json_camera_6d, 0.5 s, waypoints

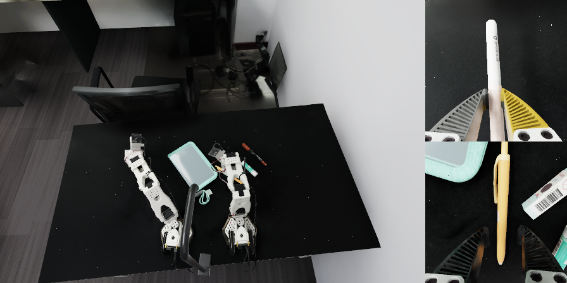R 73 119 1003, 2 47 88, 56 -74 37, 25. L -324 44 1034, -36 -17 92, 93 3 37, 11. Camera 976, -2 -49 -87
{"right": {"position": [0.073, 0.119, 1.003], "rotation": [-0.825, -0.490, 0.282, 0.565, -0.735, 0.375], "gripper": 0.025}, "left": {"position": [-0.324, 0.044, 1.034], "rotation": [0.093, -0.984, -0.149, 0.929, 0.032, 0.369], "gripper": 0.011}}

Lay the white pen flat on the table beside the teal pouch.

{"right": {"position": [0.073, 0.119, 1.003], "rotation": [-0.825, -0.490, 0.282, 0.565, -0.735, 0.375], "gripper": 0.025}, "left": {"position": [-0.349, 0.074, 1.078], "rotation": [0.132, -0.988, -0.081, 0.916, 0.090, 0.391], "gripper": 0.000}}
